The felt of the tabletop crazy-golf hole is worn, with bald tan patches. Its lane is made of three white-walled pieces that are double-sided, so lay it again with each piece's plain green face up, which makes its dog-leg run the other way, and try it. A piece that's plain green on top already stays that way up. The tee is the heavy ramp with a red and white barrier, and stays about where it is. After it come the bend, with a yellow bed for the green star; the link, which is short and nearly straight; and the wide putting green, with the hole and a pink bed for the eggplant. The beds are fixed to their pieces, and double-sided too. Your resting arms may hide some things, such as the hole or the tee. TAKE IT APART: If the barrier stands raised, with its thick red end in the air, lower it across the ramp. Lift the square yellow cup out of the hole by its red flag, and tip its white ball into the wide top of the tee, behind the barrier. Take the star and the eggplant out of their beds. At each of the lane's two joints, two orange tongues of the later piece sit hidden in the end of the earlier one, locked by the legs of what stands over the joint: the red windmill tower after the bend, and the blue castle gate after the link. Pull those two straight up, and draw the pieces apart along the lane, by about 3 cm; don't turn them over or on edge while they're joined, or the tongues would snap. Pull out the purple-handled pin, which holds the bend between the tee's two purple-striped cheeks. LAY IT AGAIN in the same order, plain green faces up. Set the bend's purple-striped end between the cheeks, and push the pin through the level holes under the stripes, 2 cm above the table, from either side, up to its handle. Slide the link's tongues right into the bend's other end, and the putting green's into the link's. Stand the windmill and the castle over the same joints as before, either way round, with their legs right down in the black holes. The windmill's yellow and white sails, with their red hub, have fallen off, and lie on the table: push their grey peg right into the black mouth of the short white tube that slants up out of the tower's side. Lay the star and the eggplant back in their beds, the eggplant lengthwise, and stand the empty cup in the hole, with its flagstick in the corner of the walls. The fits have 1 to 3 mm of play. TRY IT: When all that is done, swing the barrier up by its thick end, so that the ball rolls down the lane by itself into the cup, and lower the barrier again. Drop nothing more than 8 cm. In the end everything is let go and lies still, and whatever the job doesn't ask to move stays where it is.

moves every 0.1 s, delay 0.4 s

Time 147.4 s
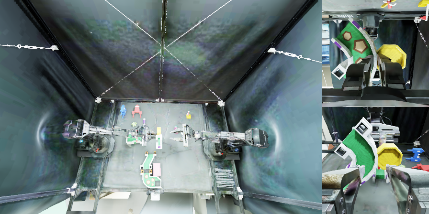C564 R520746315402518503498501400031 L499752315598520497503500600006

R496513498499499496500 L501502500
R495511499499499497500 L501502500
R496511499499499497500
R496511499498499497500
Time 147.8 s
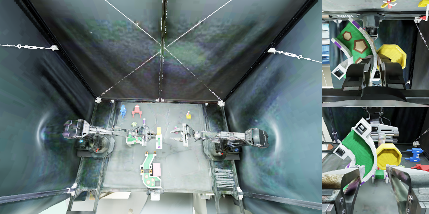C564 R520746315402518503497502400031 L500753315598520497503500600006

R495511499498500497500
R495510499
R496511500499500497500
R496511499
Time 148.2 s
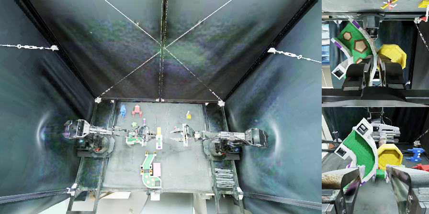C564 R520747314402518502498502400031 L500753315598520497503500600006

R495510498
R495511499
R495511499
R493513499499499496500
